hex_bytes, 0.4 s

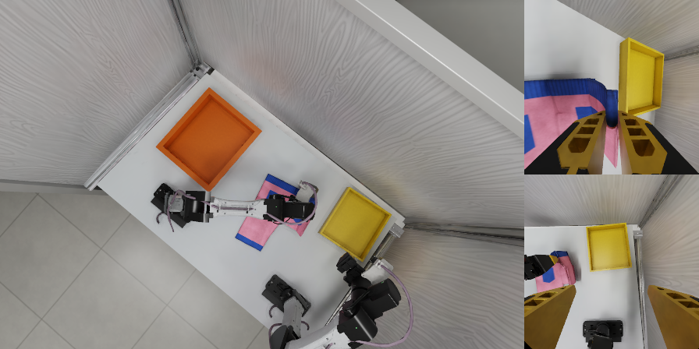R 323 935 -209, 33 86 38, 77 -1 -64, 94. L 192 1125 -19, 63 77 5, 71 -55 -44, 11. Camera 1254, 0 100 10, 100 0 0

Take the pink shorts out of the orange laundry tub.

80080080080080080000079F798A3E7E468E7F2FFF
